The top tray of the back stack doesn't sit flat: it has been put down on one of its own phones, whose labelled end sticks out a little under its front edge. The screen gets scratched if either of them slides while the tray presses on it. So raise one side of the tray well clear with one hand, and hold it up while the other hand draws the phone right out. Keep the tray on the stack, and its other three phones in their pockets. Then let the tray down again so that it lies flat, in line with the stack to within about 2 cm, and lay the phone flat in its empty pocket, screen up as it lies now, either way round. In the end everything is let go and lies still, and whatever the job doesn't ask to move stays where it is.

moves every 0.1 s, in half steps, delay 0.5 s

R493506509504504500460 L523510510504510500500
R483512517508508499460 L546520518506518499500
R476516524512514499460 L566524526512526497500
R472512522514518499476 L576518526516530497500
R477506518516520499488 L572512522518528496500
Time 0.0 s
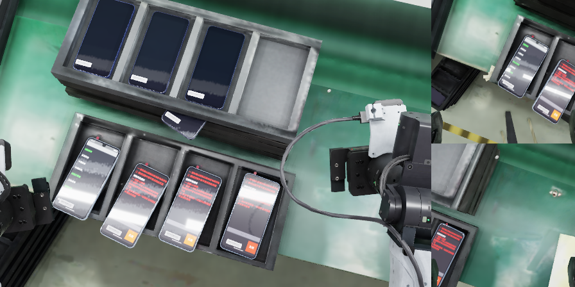C576 R564709300493587548599500514098 L425711289498590544599496513098

R480508520516524499500 L574514522518528494500
R480510522518526498500 L576516526518530494500
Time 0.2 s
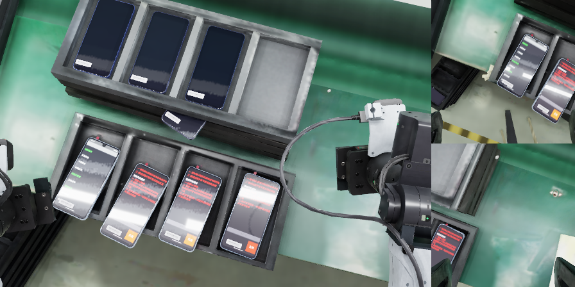C576 R564711301493587548599500514068 L427713290499590543599496511098

R482510522516526499500 L574514522516528495500
R484510521516526499500 L576514522514528495500
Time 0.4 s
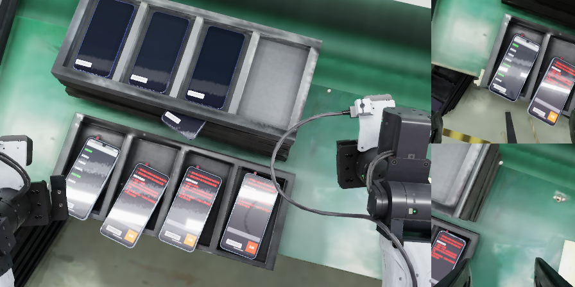C576 R561713304494586550599499512042 L432716293502590544600496503098

R484508525518526498500 L578514523515530493500
R484508523518524498500 L572512522515528493500
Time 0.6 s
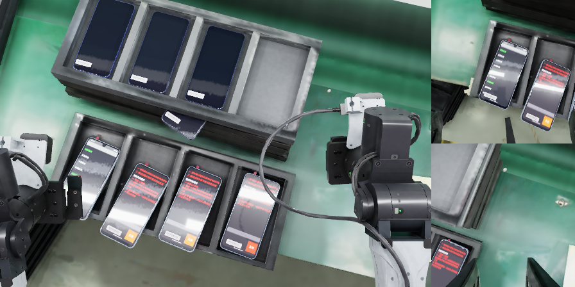C576 R558715306496585553600498509036 L438719295506588547600496495098

R484510523518526498500 L574516520513530493500
R482512528518526498500 L578516521516532495500
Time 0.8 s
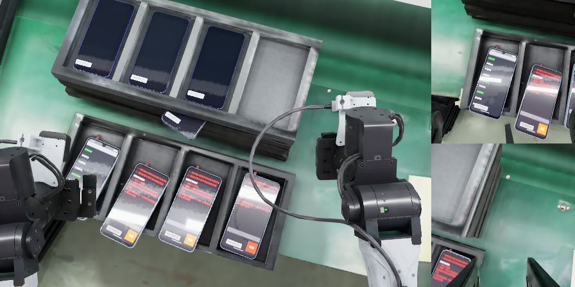C576 R555717308499583556600497505036 L443721298511587549599495487098

R484512525516526499500 L576516522514532495500
R488514525514524499500 L572520520512532495500
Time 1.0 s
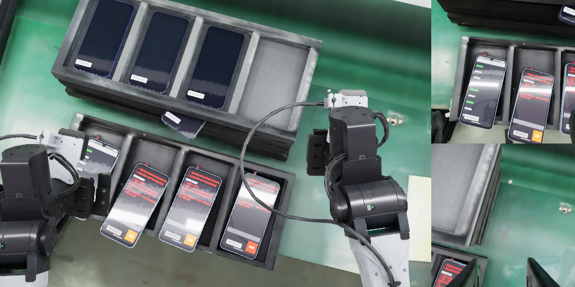C576 R553719311502581559600497501036 L449724300515585550598495479098

R490514523512522499500 L566522521510530497500
R492510521512520499500 L562524519508528497500
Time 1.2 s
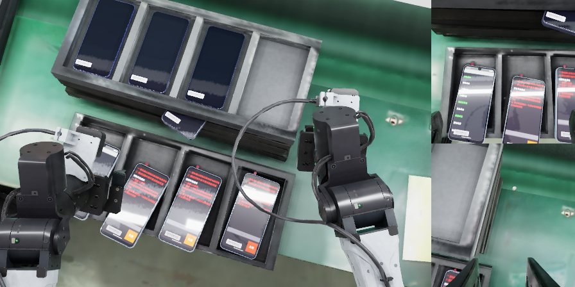C576 R550721313505578562600496496036 L455726303520583552596494473098

R494508519510518499500 L554518516506524498500
R497504512508514497500 L537510509506518498500
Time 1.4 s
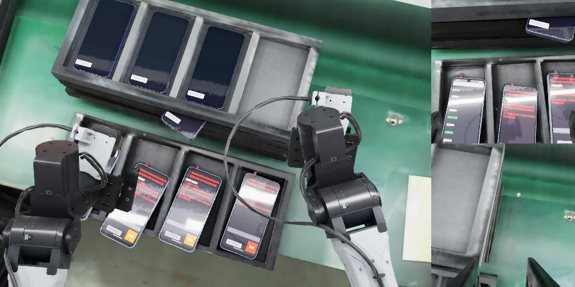C576 R548722315508575566600496492036 L461728305525581554594495465098

R499504512508512497500 L531506507506516498500
R497502510508510499500 L531504507506516498500
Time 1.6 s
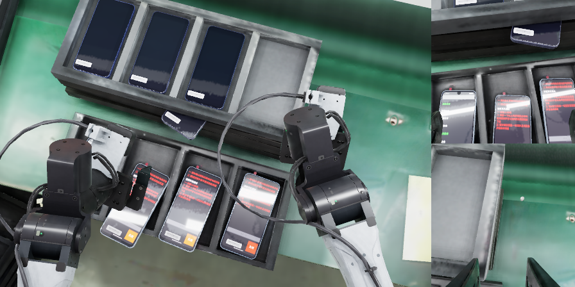C576 R546723317511573567599496487036 L466729307529579554591495458098

R497504510506508499500 L531504509506516498500
R495504510506508499500 L531506507504514498500
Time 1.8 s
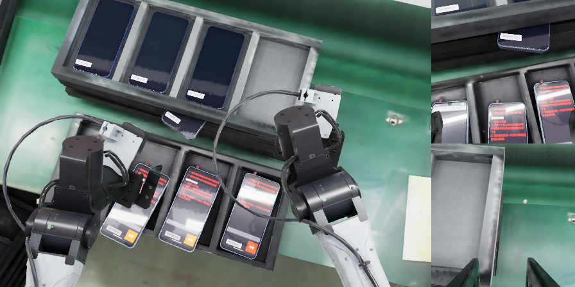C576 R545725318514571569599496484036 L470732308533578554588495453098

R495502510506508499500 L529506508504514498500
R495502508506508499500 L529504508506514498500
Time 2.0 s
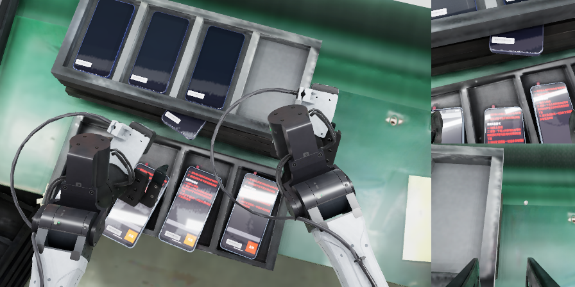C576 R544725319516571569598496481036 L472733309534578553587495451098

R495502508506508499500 L527504506506512498500
R497502508504506500500 L522504504504512498500
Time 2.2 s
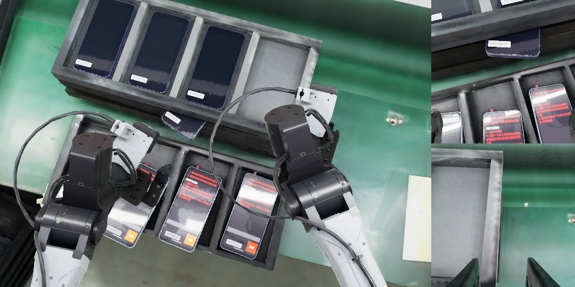C576 R544726320517570570598496479036 L474733309536577553585496448098

R499500506504504498500 L518500502504510498500
R498500504 L514498503504508498500
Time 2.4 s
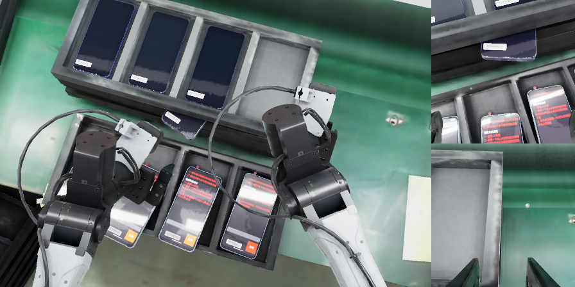C576 R544726321518569570598496478036 L476734310537577552584496446098

R498498504 L514496501504506498500
R500498504 L512496501504506498500
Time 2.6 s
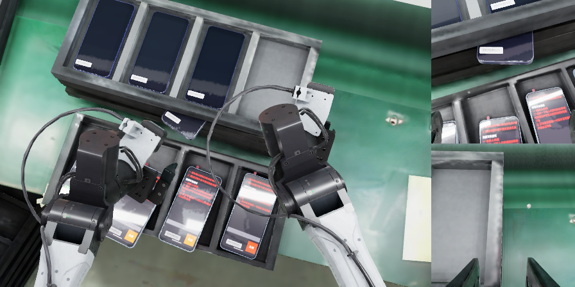C576 R543726321519568570597496477036 L477735311538576553583496445098

R500496504 L512496501504506498500
L510496501
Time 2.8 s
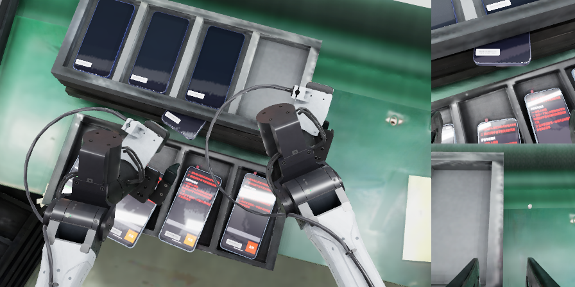C576 R543727321520568570597496477036 L478735311539576552582496443098

L506498499
hold
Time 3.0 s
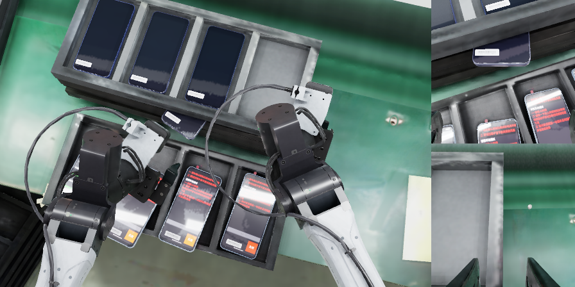C576 R543727321520568570597496476036 L478735311539576552582496443098

hold
hold
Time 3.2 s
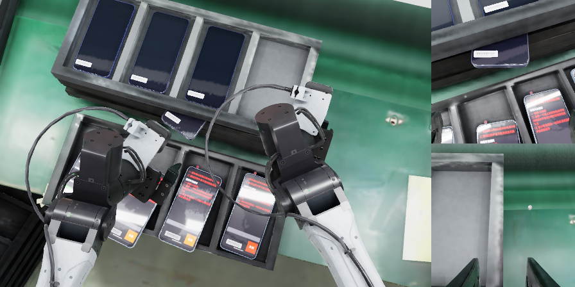C576 R543727322520568571597496476036 L479735311540575552582497442098

hold
R501520516502500502500 L507510517
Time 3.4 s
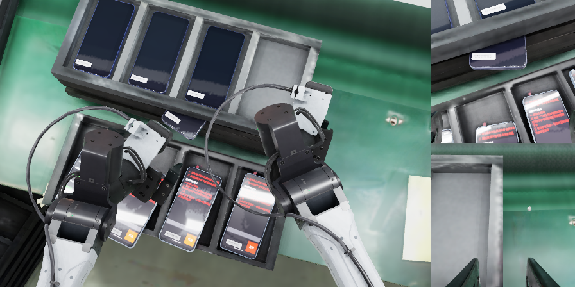C576 R543727322521567571597496476036 L479735311541575552581497441098

R503538532 L515518535
R506538524 L512520529500498500500
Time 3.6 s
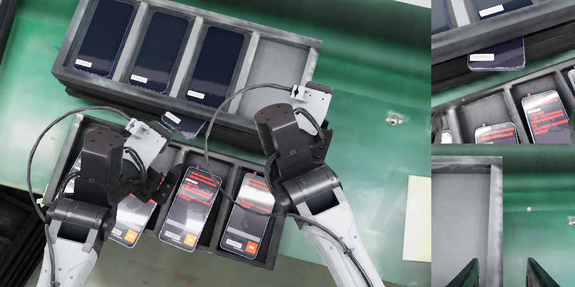C576 R543727322521567571597496475036 L480735311542575552581496441098

R510540521496500498500 L511514531
R510530523 L511504531504494500500
R512532525 L511508533502494500500
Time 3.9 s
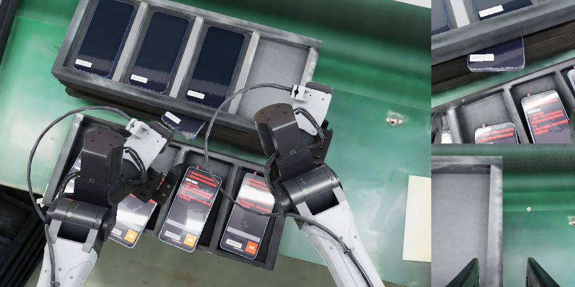C576 R543727323521566572597496475036 L480735311542574552580497441098

R512534521498498500500 L507506532500492500500
R509522513 L500496526502492500500
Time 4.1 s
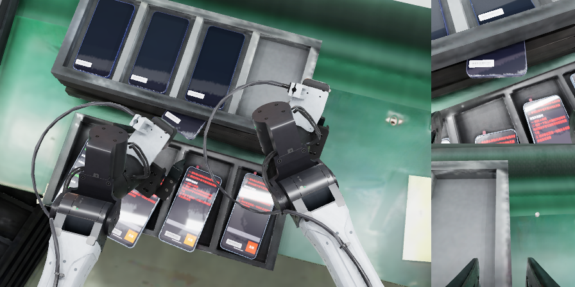C576 R542730325521565573597498475036 L481738314542574552580496440098

R507520507 L500488526504492500500
R507518507 L500482526506492499500
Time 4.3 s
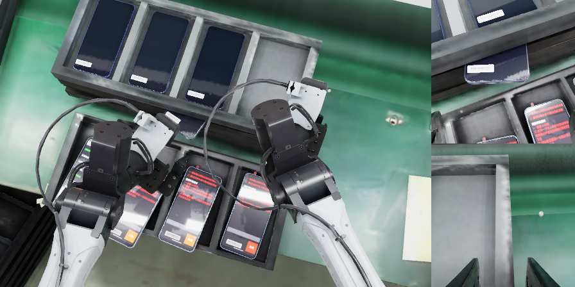C576 R542732327521565573597498474036 L483739316543574552580497439098

R507520507 L502482528506492499500
R509522507 L503482530506492499500
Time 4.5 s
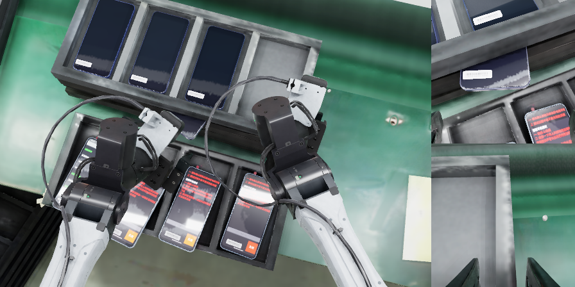C576 R542735329522564574596498473036 L484741317543574551579496439098

R507520507 L503480530508492499500
R509520507 L503478530508492499500
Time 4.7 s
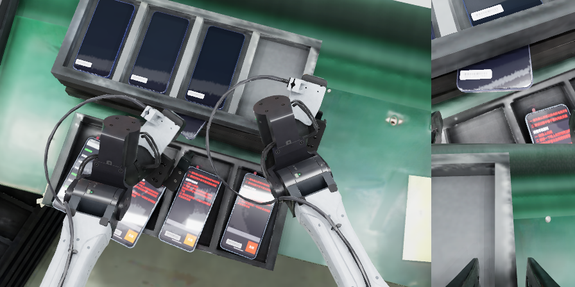C576 R543737330522564574596498473036 L484743318543575550579496439098

R506514505 L500476526506492499500
R506510503 L498474522506492499500
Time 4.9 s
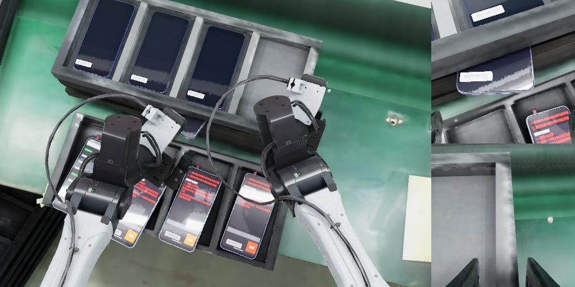C576 R543738331522564574596498473036 L485744319543575550579496439098

R504506502 L496472522506492499500
R506504501 L498472520508492499500
